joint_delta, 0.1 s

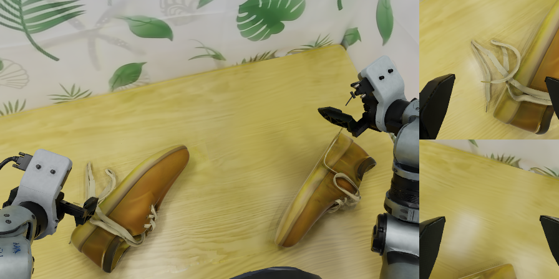R joints -52 -37 -25 4 -29 64 85, 374 -261 182, 72 35 -60, 41 -91 -4, 82. L joints -52 72 -2 -18 -37 92 -41, 311 231 175, 53 -23 -82, -53 -84 -10, 82. Camera 110 43 731, 40 -9 -91, -23 -97 0

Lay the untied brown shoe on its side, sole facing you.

L264501202600269500678500
